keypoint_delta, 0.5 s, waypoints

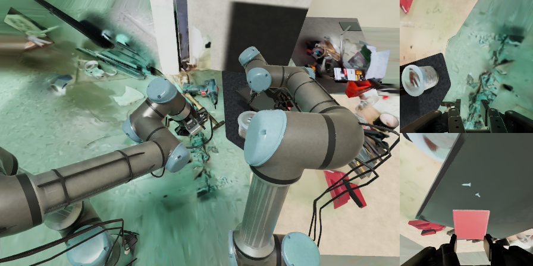R 399 773 665, 68 69 -24, 30 3 95, 46. L 13 756 543, 36 91 22, -78 42 -46, 34. Camera 966, 2 82 57, 100 -2 0

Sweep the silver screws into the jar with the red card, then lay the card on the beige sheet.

R502507506510497528486498451 L500500500497502498504498502
